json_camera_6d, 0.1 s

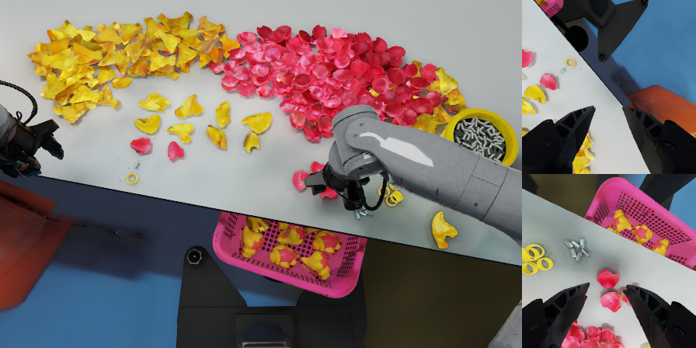R 161 25 826, 1 32 95, -98 19 -6, 59. L -445 -23 773, 1 32 95, -77 60 -20, 43. Camera 853, -1 -32 -95
{"right": {"position": [0.161, 0.025, 0.826], "rotation": [0.200, 0.927, -0.317, -0.980, 0.192, -0.057], "gripper": 0.059}, "left": {"position": [-0.445, -0.023, 0.773], "rotation": [0.634, 0.732, -0.250, -0.773, 0.603, -0.197], "gripper": 0.043}}

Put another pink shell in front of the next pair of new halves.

{"right": {"position": [0.160, 0.029, 0.836], "rotation": [0.201, 0.927, -0.316, -0.980, 0.192, -0.058], "gripper": 0.059}, "left": {"position": [-0.445, -0.022, 0.773], "rotation": [0.636, 0.731, -0.249, -0.772, 0.604, -0.198], "gripper": 0.043}}
